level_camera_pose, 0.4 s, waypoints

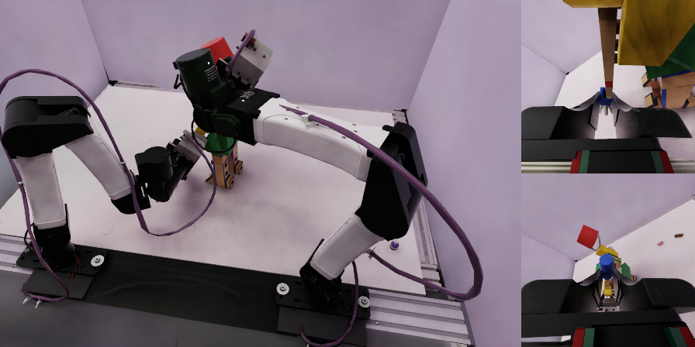R -66 385 645, 19 13 97, 82 52 -23, 22. L -208 620 702, 23 3 97, 82 54 -21, 22. Camera 727, 0 71 70, 100 0 0
R484596411519513597582552477022 L448655425523503597582554479022

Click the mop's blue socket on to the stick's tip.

R483596412519512597582553478012 L449656423523503597582554479008
